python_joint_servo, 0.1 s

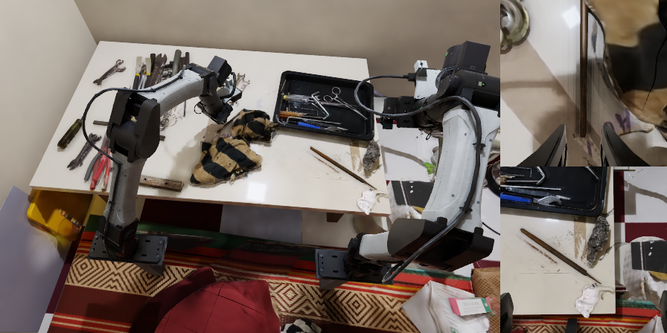R joints -13 78 99 -83 -6 -12, 282 -368 311, 48 -1 -88, 1 -100 2, 98. L joints -25 128 106 -54 3 12, 443 106 56, 20 -15 -97, -60 -80 0, 25. Camera -183 -30 863, 49 2 -87, 8 -100 2
right.servo_j([-0.228, 1.357, 1.732, -1.450, -0.102, -0.216])
right.gripper.move(0.098)
left.servo_j([-0.430, 2.237, 1.851, -0.935, 0.053, 0.205])
left.gripper.move(0.025)

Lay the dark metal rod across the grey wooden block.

left.servo_j([-0.430, 2.242, 1.852, -0.934, 0.052, 0.204])
